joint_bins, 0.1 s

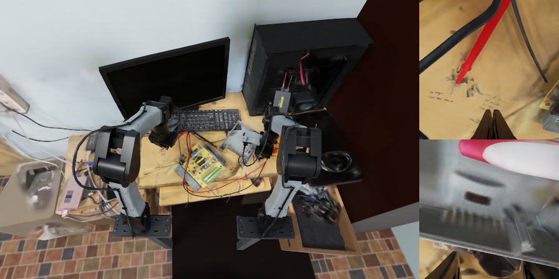R joints -5 106 63 -47 -4 -78, 313 -243 15, 1 7 -100, 96 -29 -1, 49. L joints -12 103 71 -60 0 9, 308 165 64, -2 0 -100, -35 -94 0, 3. Camera -145 -8 893, 51 -1 -86, 1 -100 2

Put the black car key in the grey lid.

128 128 128 128 128 128 128 128 128 128 128 128 128 0
